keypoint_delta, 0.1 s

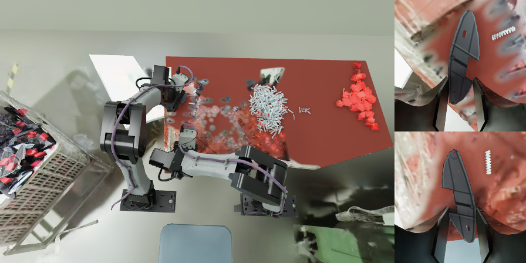R -51 832 211, 8 82 57, 99 -1 -12, 36. L -113 831 458, 31 86 41, 81 -1 -59, 33. Camera 854, -1 93 37, 100 1 0

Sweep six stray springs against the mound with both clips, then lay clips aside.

R500500500535500496464500505 L499498503474498521527498482
